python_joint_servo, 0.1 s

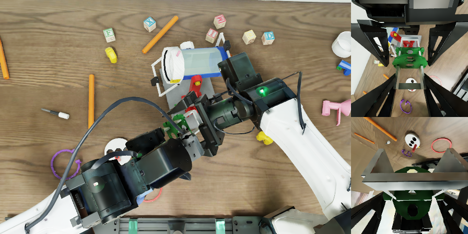R joints 24 86 68 -57 -60 78, 211 6 226, -24 84 -50, -77 -47 -42, 92. L joints -63 63 62 -54 -22 12, 186 34 238, 58 -28 -76, -78 -46 -43, 50. Camera 40 33 856, 32 -3 -95, 0 -100 4
right.servo_j([0.417, 1.505, 1.190, -0.989, -1.045, 1.358])
right.gripper.move(0.092)
left.servo_j([-1.096, 1.095, 1.077, -0.951, -0.391, 0.201])
left.gripper.move(0.050)

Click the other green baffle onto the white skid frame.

right.servo_j([0.388, 1.505, 1.220, -1.041, -1.051, 1.315])
right.gripper.move(0.093)
left.servo_j([-1.096, 1.096, 1.077, -0.951, -0.391, 0.204])
left.gripper.move(0.008)
